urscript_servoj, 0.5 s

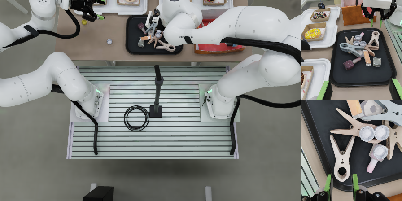R joints 37 -19 15 -148 5 131 -26, 259 -74 102, 0 0 -100, 96 -27 0, 33. L joints -54 -58 59 -157 -21 127 96, 352 251 216, -2 -90 -44, -100 2 0, 88. Camera -315 8 1108, 22 1 -98, 1 -100 -1
servoj([0.6483, -0.3319, 0.2605, -2.5746, 0.0950, 2.2844, -0.4503]) # right
rq_move(160) # right
servoj([-0.9496, -1.0139, 1.0293, -2.7468, -0.3608, 2.2235, 1.6799]) # left
rq_move(0) # left

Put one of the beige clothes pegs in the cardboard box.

servoj([0.6426, -0.2359, 0.2719, -2.6188, 0.0781, 2.4161, -0.4358]) # right
rq_move(121) # right
